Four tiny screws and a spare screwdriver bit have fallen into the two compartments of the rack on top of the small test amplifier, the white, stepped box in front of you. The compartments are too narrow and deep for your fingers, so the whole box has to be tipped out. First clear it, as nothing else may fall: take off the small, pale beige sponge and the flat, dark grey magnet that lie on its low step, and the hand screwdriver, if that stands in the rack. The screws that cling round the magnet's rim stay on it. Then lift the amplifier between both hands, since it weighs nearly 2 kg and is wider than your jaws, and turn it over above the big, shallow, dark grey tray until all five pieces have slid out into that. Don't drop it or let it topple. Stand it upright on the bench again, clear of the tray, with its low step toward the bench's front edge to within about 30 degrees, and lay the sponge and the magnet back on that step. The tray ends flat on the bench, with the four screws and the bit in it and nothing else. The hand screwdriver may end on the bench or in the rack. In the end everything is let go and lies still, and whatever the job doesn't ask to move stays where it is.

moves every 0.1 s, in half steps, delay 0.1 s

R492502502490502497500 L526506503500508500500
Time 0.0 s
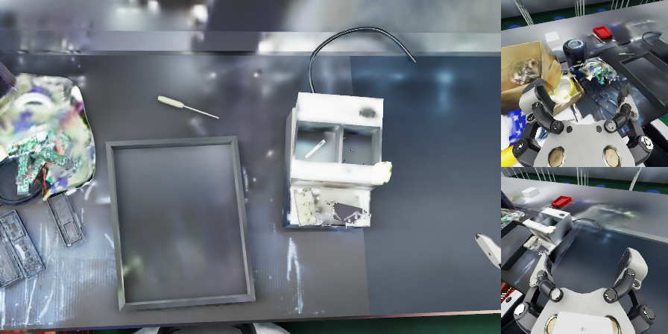C577 R610684274460524588591501541121e602698155 L390680265533527590594502465120e419704164

R484502503482506495500 L552512505500518498500
R466502504469508488500 L594524509498532496500e484486465
R456506506457510486500 L617532513496540498500e476482461
R446502507453508483500 L630540511496544498500
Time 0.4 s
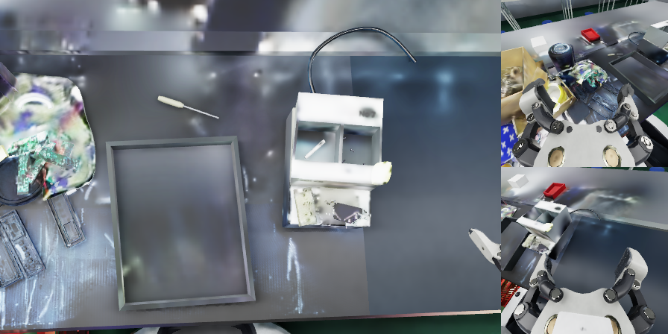C577 R607685275468541585594505533121e607693156 L402682267547526585588501452120e418702161

R446502507451508483500 L634536511498544496500
R448502507451508483500 L631534513496544496500e451472489
R450502507453510483500e602364582 L633532513498544496500e409448487
R454504505451510483500e589338591 L632544507494546498500
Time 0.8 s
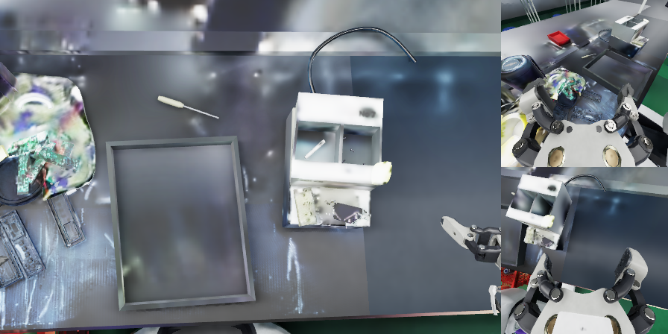C577 R598686276480571568597506522121e624677168 L428687270570525567569499428120e411699160

R458512502449508481500 L634546505492546498500
R456512504451510483500 L632540509496546498500
R450512503455510483500 L632534511498546496500e429450592
R424522504469504486478 L628538509496546498500
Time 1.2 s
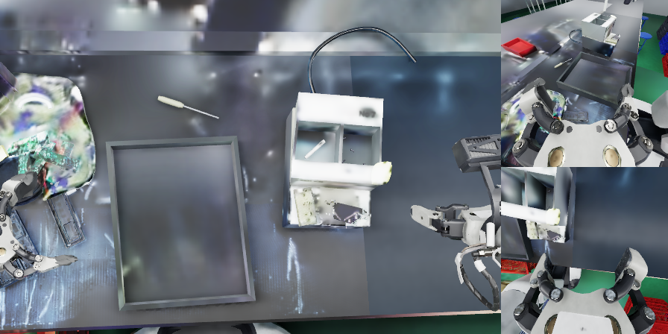C577 R588688276491591540599504512121e635645188 L454694272588523541543496410120e395689169

R398532500480498491478 L628538511498544500500
R386544492482496495468 L627534513498544498500
R384544490484496495480 L627532513498546498500e497434666
R388546490484496495471 L625536515500546500500e522422678
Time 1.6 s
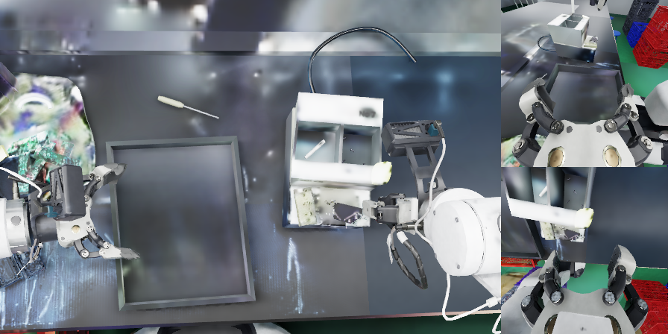C577 R567693276496596526599501510089e628623208 L480701274597520512514493401120e390681194

R388544490484496497480 L629538515500548502500e558412689
R408546493488496497478 L623536517500546502500e584412681
R428546496490496497488e438490565 L613536516502542504500e611410666
R452548499494498500493e453494545 L581530517504532506500e601426622
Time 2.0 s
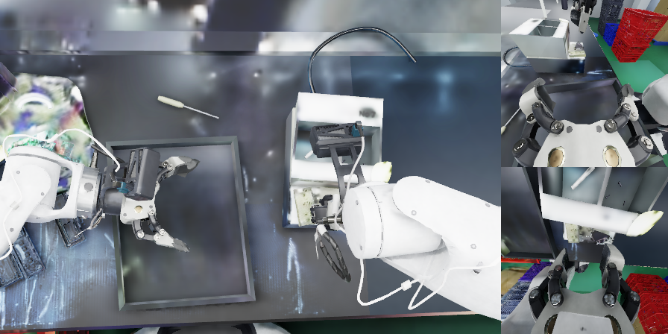C577 R548702275497598517599501512059e616619226 L502705275598516486487492401120e398669222

R472550506 L551526515504522508500
R484546503 L522516509502508506500
R488538499 L506508502
R492518500e485494511 Le506482508
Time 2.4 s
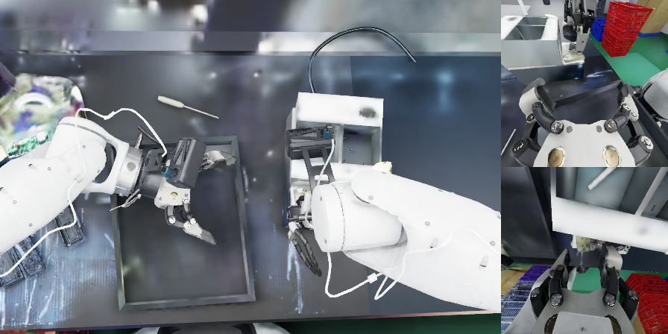C577 R542711276498599516599500513055e610620233 L512709277595518474475493404120e412660237

R496506500e488488503 Le506484508
hold
hold
hold
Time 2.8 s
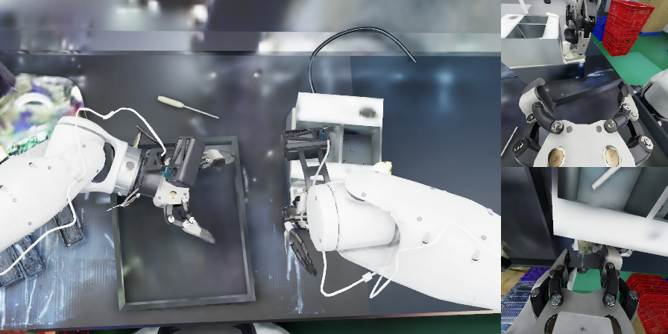C577 R541712276497599516599501513055e608619234 L512709278595519474475493403120e412659238

hold
hold
hold
hold
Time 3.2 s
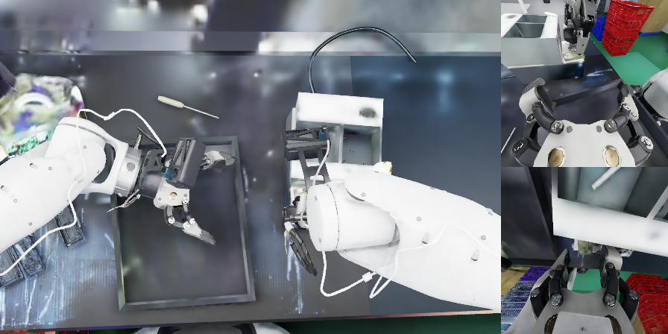C577 R541712276498599516599500513055e608619234 L512709277595519474475493404120e412659238

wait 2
R500508500
R500516502
R498522500498498500500
R498522500e484486507
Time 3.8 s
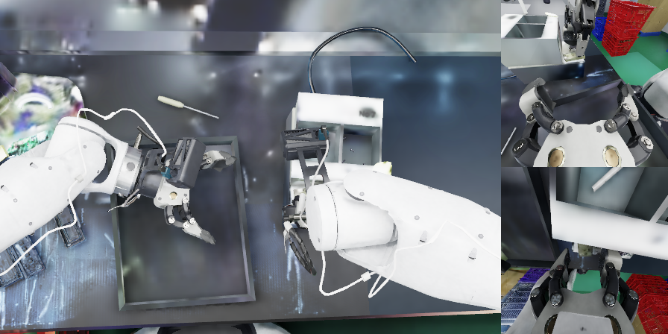C577 R541714276497599516599501513055e608619234 L512709277595519474475493404120e412658238

R500520500500498500500e482480507
R504516502
R502510500500498498462
R500504498500498500462
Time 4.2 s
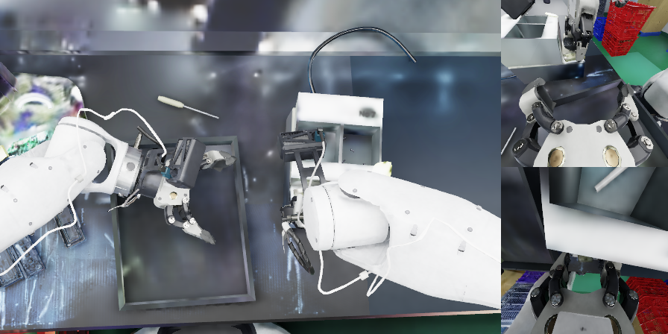C577 R541717276497599516599500514049e605618235 L512709277595519474475493404120e412658238

R500502498500500500474
R500502498498500500492
R500500498498500500495
R500500498500500500495
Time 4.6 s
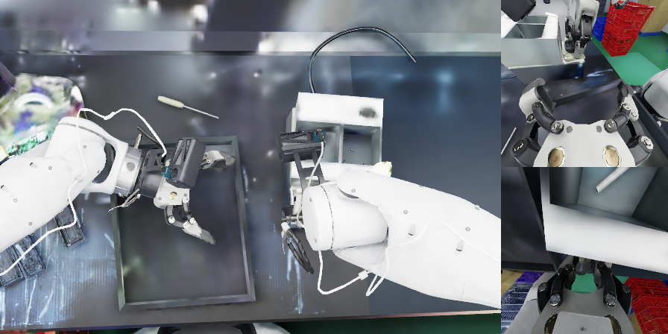C577 R541717276497599516599500515022e605618235 L512709277595519474475493404120e412658238

R500500498500500500495
R500490496500500500505
R500480496
R500466494e493462486
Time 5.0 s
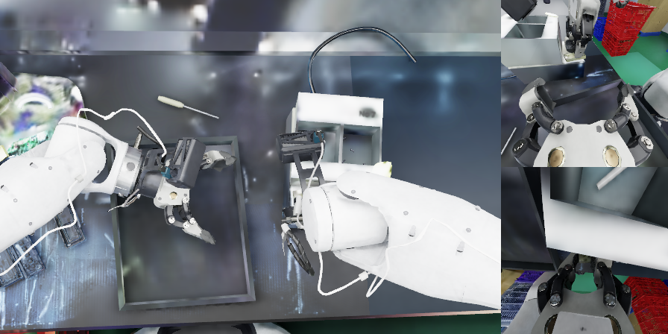C577 R541717276498599516599500515022e605617235 L512709277595519474475493404120e412658238

R498456494e491452481
R502460498
R500472498
R500486496
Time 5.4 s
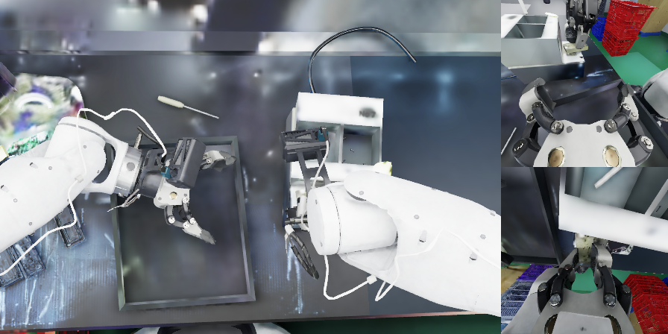C577 R541710275497599516599500515022e604610232 L512709277595519474475493404120e412658238

R500494498e492484496
Re492486498
hold
hold
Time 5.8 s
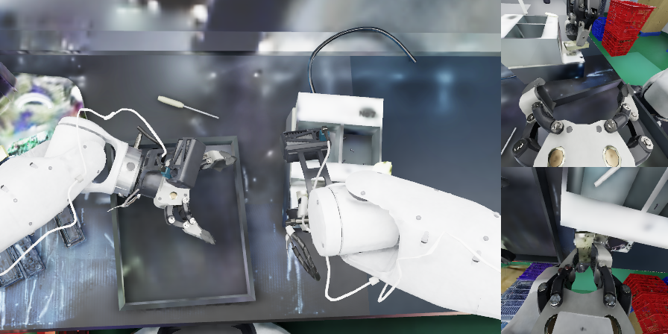C577 R541708274497599516599500515022e604608231 L512709277595519474475493404120e412658238

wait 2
R522500499
R544500498
R586502495
R612500494e560490431
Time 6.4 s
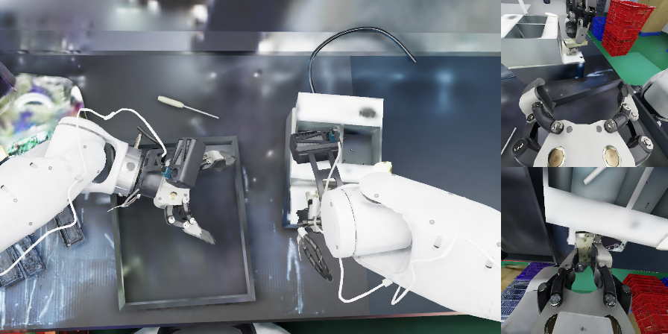C577 R547709274497599516599500516022e608608227 L512709277595519474475493404120e412658238

R629500493e564496421
R631498493
R626512501
R622522511
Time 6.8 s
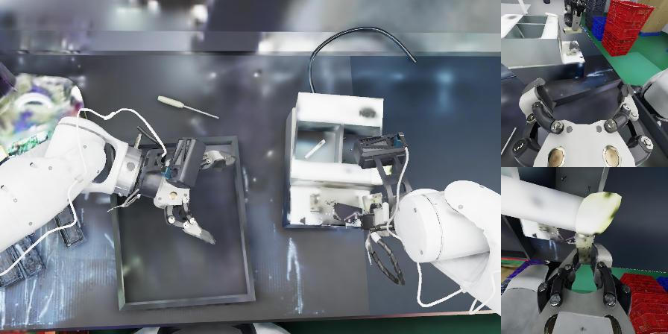C577 R571709273497599516599500517022e619608214 L512709277595519474475493404120e413658238

R600550538
R579574558
R557586561
R543582558
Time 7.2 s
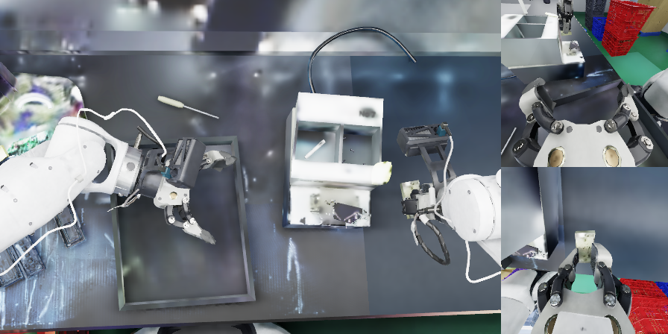C577 R590722283497599516599500515022e622615215 L512709277595519474475493404120e413658238

R526570543e485542549
R517562525e490540536
R505550510
R502542502
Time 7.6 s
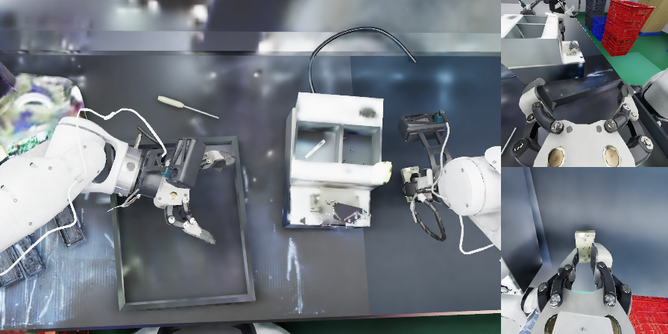C577 R594733289497599516599500515022e620621222 L512709277595519474475493404120e413658238

R500530500
R500522500
R500510502
hold
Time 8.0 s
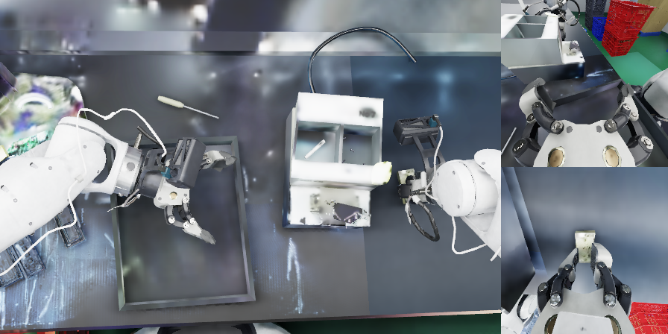C577 R594738289498599516599500515022e619624225 L512709277595519474475493404120e413658238

hold
hold
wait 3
R500500500500500500529
R500500500500500500529
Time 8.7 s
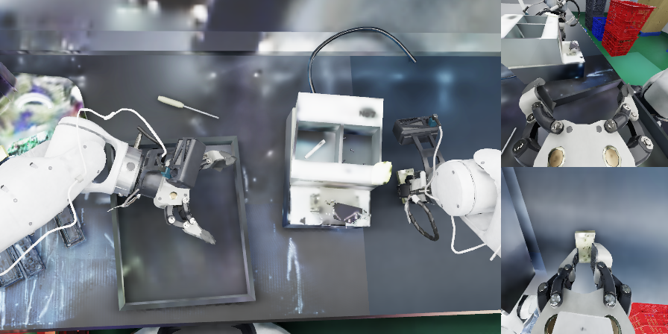C577 R594738290497599516599500515026e619624225 L512709277595519474475493404120e413658238

R500500500500500500521
hold
hold
hold
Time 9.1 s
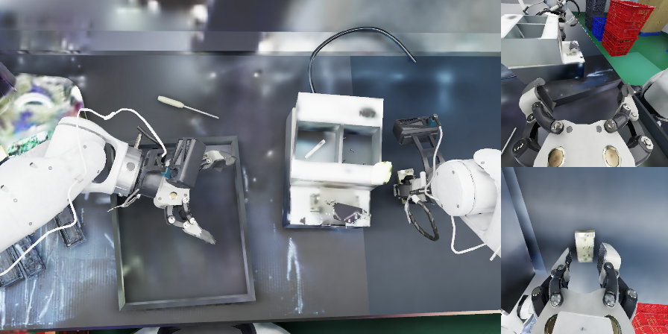C577 R594738290497599516599500515050e619623225 L512709277595519474475493404120e413658238

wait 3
R500470494
R501440490
R497438484500502500500
R493452478500506500500
R484442459498508500508
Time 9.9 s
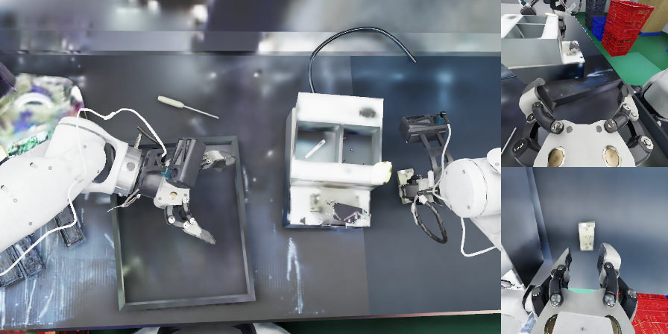C577 R593729287498599516599500514050e621619220 L512709277595519474475493404120e413658238

R475424447498510500508
R453416445500510502512
R437420448500512502508e514482457
R412446465498510502505
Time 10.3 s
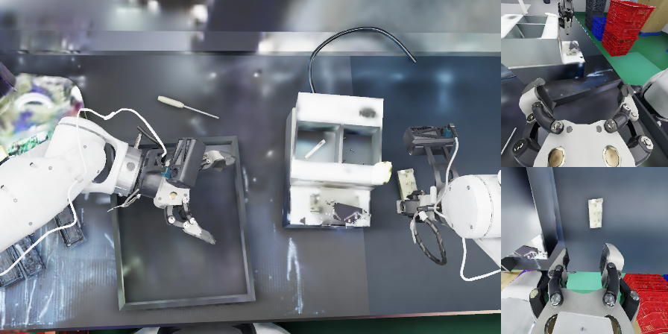C577 R587715277500599514600500506062e623614212 L512709277595519474475493404120e413658238

R391468484498510502500
R396490494498506500500
R406500499498504500500
R432516502
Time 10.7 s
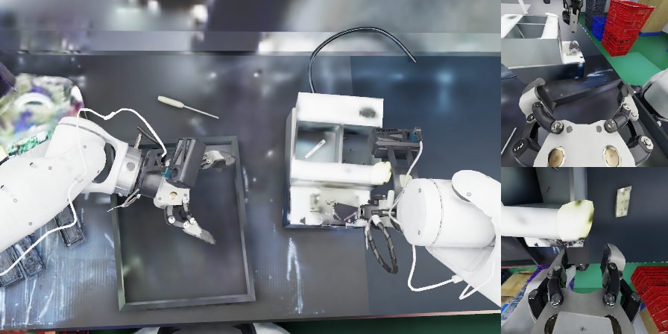C577 R568709274500599513600501498064e619612217 L512709277595519474475493404120e413658238

R450526505498502500500
R474528505e468494532
R484526503e471488524
R500514502
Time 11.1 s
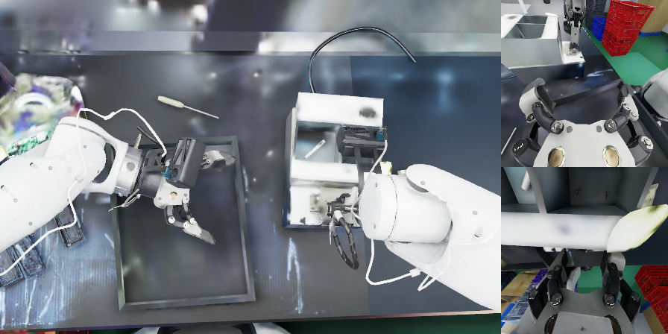C577 R558713276499599512600501496064e613612225 L512709277595519474475493404120e413658238

R502506500
hold
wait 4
R502506498
R502512498
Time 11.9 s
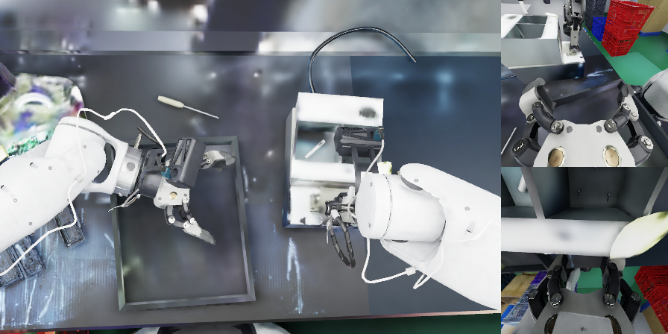C577 R558714276500599512600501496064e611611226 L512709277595519474475493404120e413658238

R500512500
R500512500e484486507
R500512500e480482507
R506506500
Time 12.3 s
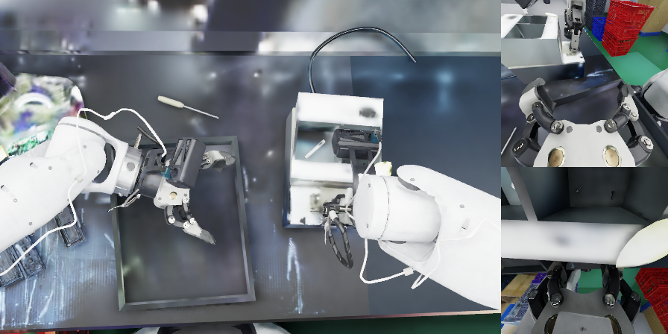C577 R558717275499599512600501496064e610611227 L512709277595519474475493404120e413658238

R502506502
R500506502
R500508500e486488505
R500508500e482484505
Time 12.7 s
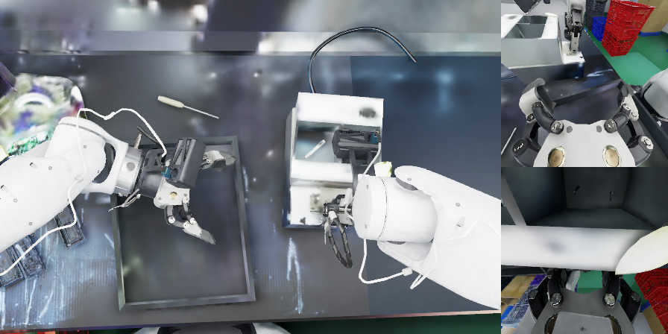C577 R558718276499599512600501496065e608609228 L512709277595519474475493404120e413658238

R500500500
hold
R500498500
hold
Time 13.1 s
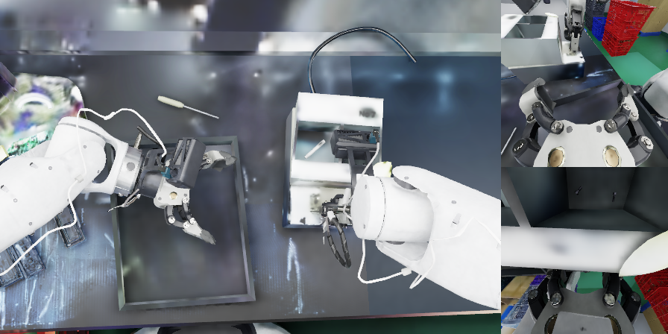C577 R558718276500599512600501496066e607607228 L512709277595519474475493404120e413658238

hold
R502498500500500500491
R502496500500500500491
R500496500500500500474
R500498500500500500479
R500500500500500500487
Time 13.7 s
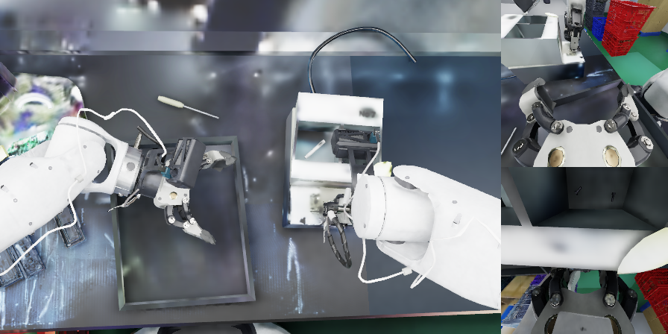C577 R558718276500599512600501496049e607607228 L512709277595519474475493404120e413658238

R500500500500500500489
R500500500500500500489
R500500500500500500489
R500490498
R500482496
R500472496e493472484
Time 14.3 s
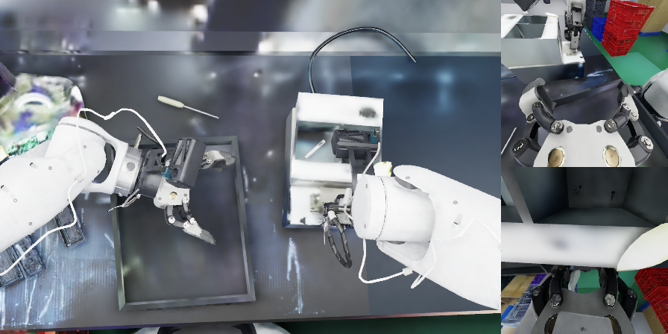C577 R558717275500599512600500496048e606606227 L512709277595519474475493404120e413658238

R502468494e491466479
R504470496
R502476496
R500486498
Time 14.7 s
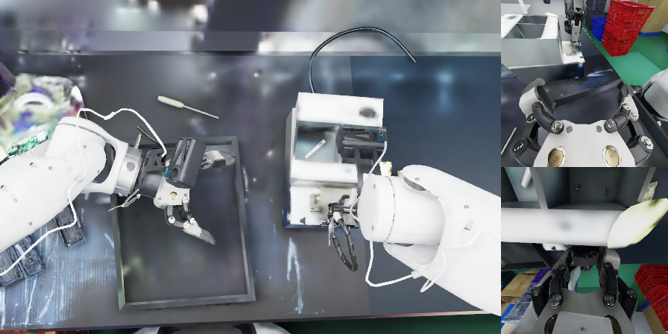C577 R558711275500599512600501496048e606602225 L512709277595519474475493404120e413658238

R502496500
R502500500
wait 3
R522500497
R544500494
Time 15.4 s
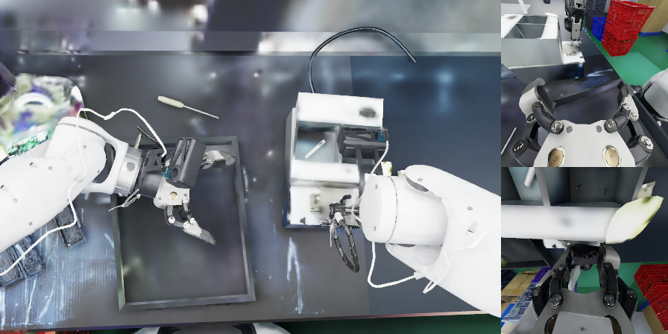C577 R559710274500599512600501496048e607601223 L512709277595519474475493404120e413658238

R581502488500498500490
R605504486
R613528480500498500490
R606550476500496500490
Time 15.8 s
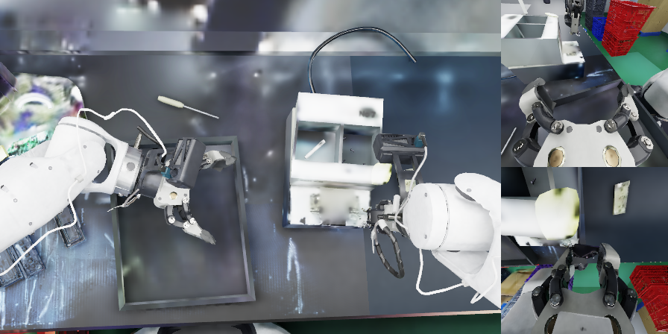C577 R575712273500599513600500499048e613602215 L512709277595519474475493404120e413658238

R574578470
R545592474500498500490e532554506
R521586477e523552515
R511572481
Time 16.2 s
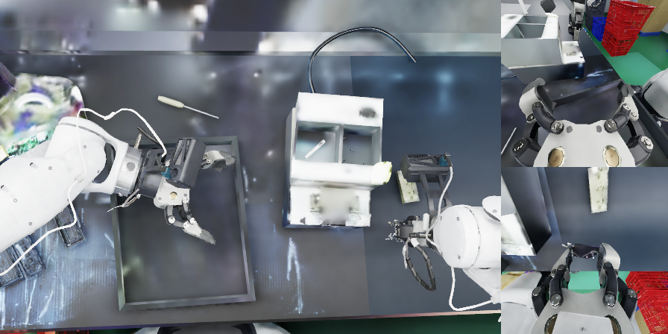C577 R589728268500599513600500502048e620609213 L512709277595519474475493404120e413658238

R504556492
R500548498
R498534500
R498524498
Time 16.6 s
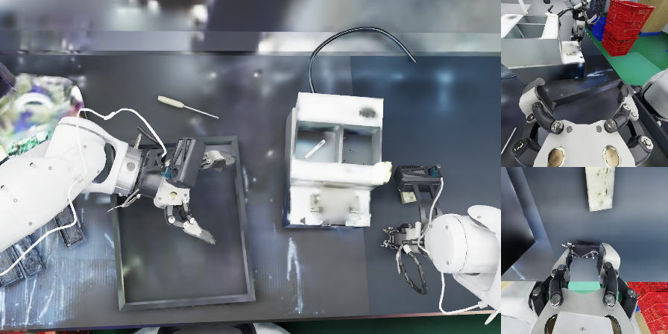C577 R590737267500599512600500502048e621615216 L512709277595519474475493404120e413658238

R498510500
R498504502
hold
hold
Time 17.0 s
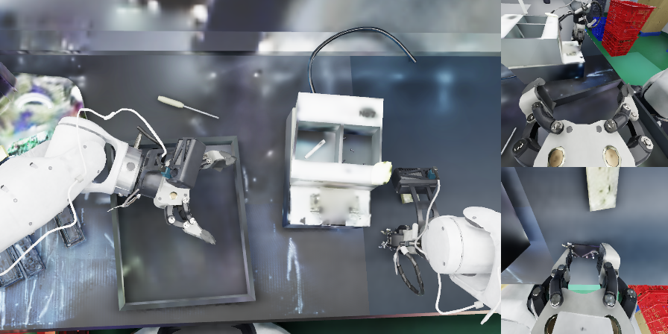C577 R590739266500599512600500502048e621616217 L512709277595519474475493404120e413658238

hold
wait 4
R500500500500500500523
R500500500500500500523
R500500500500500500518
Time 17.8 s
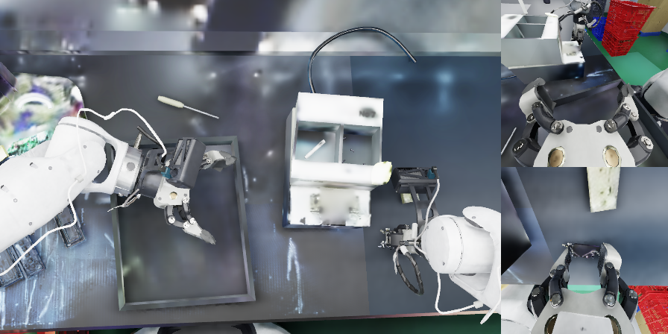C577 R590739267500599512600500502060e621616217 L512709277595519474475493404120e413658238

hold
hold
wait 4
R500470496
R500440492
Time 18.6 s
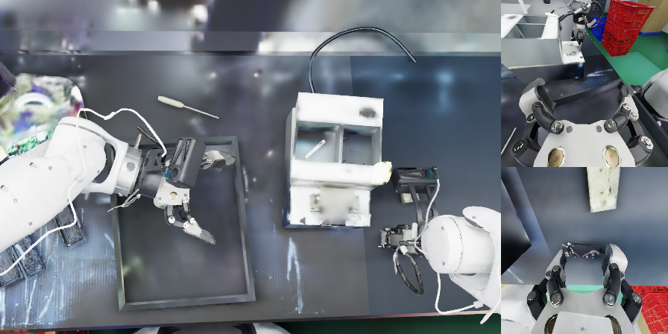C577 R590738266500599512600500502070e622616216 L512709277595519474475493404120e413658238

R500444498508492504506
R500464502515486511506 Le509476513
R502468500525480519516 Le511470515
R502460502533474524513 L498504500
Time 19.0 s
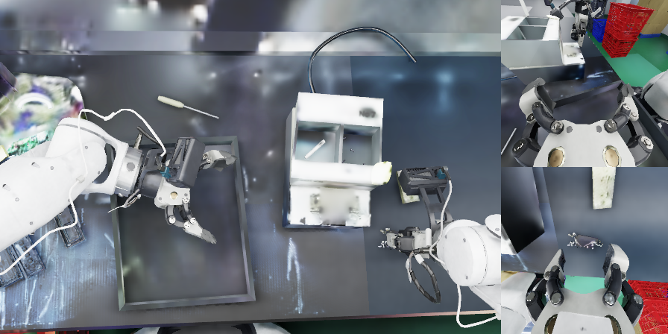C577 R590728267490597522599507513079e625611205 L512709277595519474475493404120e413657239

R502454504537470526520
R502452504539470526513
R504458504539472524520 Le513474513
R504464504537472524514 Le515470515
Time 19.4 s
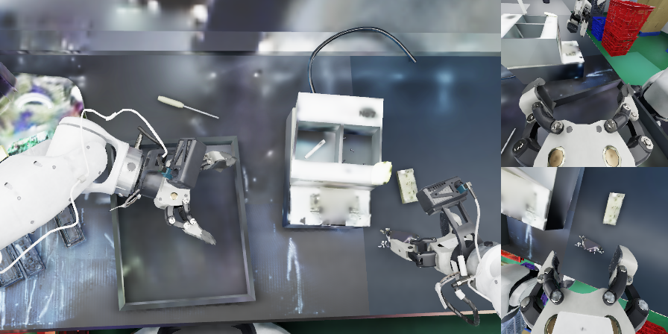C577 R588720268467586540591518537100e628610192 L512709277595518474475492404120e414655240

R500474508537470524518 L510510509504498502500
R495482512537470524511 L523512519504492500500
R481496515535470526506 L533514524502490498500
R473504521537470526500 L535516524502490498500
